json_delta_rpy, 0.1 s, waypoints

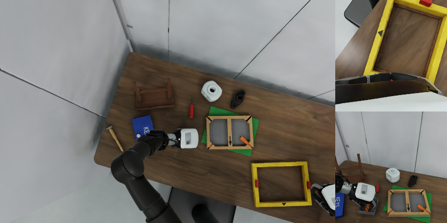R 289 -301 111, -18 28 -95, 82 57 1, 0, tips -51 143 165, -48 160 162, -38 120 98, -57 127 97, -78 130 93. L 358 283 39, -19 10 -98, 7 -99 -11, 25, tips 61 129 171, 57 175 164, 42 123 105, 60 125 99, 80 126 100. Camera 303 350 1218, 14 4 -99, 27 -96 0

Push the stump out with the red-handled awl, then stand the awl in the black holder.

{"right": {"position": {"x": 0.3, "y": -0.1, "z": 0.4}, "rotation": {"roll": 0.0, "pitch": -0.3, "yaw": 0.1}, "thumb": {"thumb_x": 0.0, "thumb_y": -0.4, "thumb_z": 0.2}, "index": {"index_x": 0.1, "index_y": -0.4, "index_z": -0.2}}, "left": {"position": {"x": -0.2, "y": -0.7, "z": 2.2}, "rotation": {"roll": -0.5, "pitch": 0.2, "yaw": 0.0}, "grip": 0.33, "thumb": {"thumb_x": -0.1, "thumb_y": 0.3, "thumb_z": -0.1}, "index": {"index_x": -0.1, "index_y": -0.3, "index_z": -0.1}, "middle": {"middle_x": 0.0, "middle_y": 0.0, "middle_z": -0.1}}}
